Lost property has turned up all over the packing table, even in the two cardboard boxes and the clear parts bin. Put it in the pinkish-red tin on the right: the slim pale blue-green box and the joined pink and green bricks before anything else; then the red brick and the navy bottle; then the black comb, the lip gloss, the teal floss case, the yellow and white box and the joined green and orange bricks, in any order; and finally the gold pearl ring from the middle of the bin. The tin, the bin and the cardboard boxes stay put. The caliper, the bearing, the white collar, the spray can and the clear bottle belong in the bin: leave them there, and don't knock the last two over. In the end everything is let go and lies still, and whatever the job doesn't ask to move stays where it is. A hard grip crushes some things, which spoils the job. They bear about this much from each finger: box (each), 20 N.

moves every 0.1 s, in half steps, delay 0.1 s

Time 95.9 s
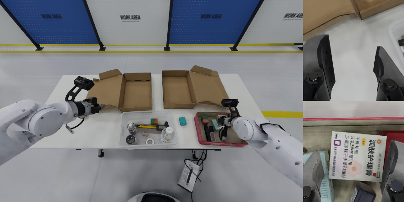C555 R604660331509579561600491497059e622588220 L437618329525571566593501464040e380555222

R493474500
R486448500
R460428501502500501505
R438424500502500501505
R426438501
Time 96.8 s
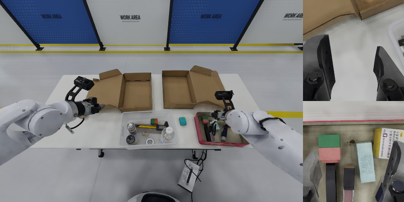C555 R586643330509581558600491497064e621586226 L437618329525571566593501464040e380555222

R449480503493496500500
R449482503493496500500e473508528
R441486497487498501500e465510539
R446484501490498503500
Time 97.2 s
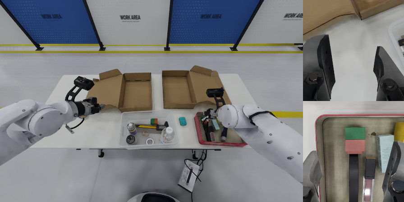C555 R573639329507585552600491500064e615586233 L437618329525571566593501464040e380555222

R453486504493500500500
R441490500488500499500
R447490502492498501500
R452492502492498501500
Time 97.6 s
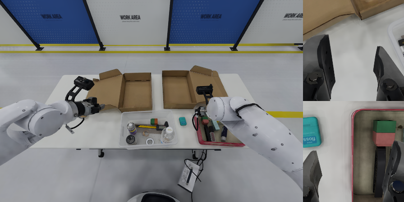C555 R563637329506588546600492501064e609586240 L437618329525571566593501464040e380555222

R442496498488500499500
R453494501493498500500
R456496500493498500500
R445500498490500500500e466478537
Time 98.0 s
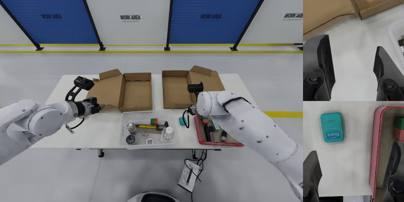C555 R554637329507591540600492502064e602585246 L437618329525571566593501464040e380555222

R446498501492500501500e473476535
R453498504494500498500
R442502503493500500500
R450502499494500501500
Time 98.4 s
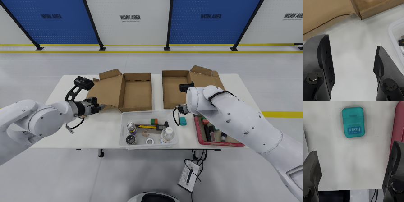C555 R541637329505594535600493503064e595582252 L437618329525571566593501464040e380555222

R454506499493502500500
R442508498490502500500e452480530
R452504498494500501500e468478524
R462506505497500498500
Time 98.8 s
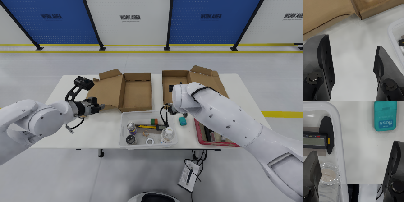C555 R531638328504595530600495503064e586580257 L437618329525571566593501464040e380555222

R446514501493502500500
R452510498
R458514500494502501500
R448520500494502501500
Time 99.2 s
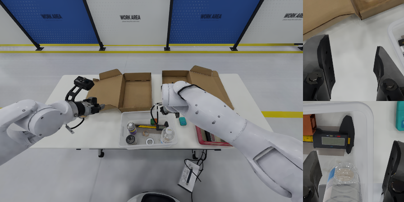C555 R522641328505596526600495501064e578579259 L437618329525571566593501464040e380555222

R451514497e457488512
R461518499496502502500e463488508
R465520505497504500500
R458520497
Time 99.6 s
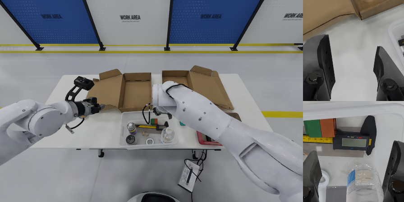C555 R512644328503597523600497501064e570578261 L437618329525571566593501464040e380555222

R480512498
R486512500497502500500
R483516500
R480516498
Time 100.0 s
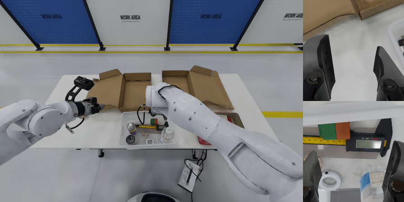C555 R507647327503597522600497500064e564579260 L437618329525571566593501464040e380555222

R484514498
R488510499
R488510499
R488510499497500500500
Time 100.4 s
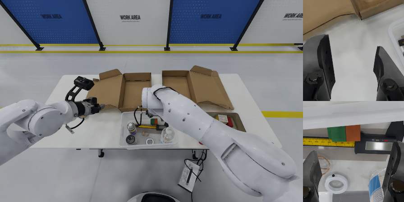C555 R505649327503598522600497500064e560579260 L437618329525571566593501464040e380555222

R487510498e484492501
R490506500
hold
hold
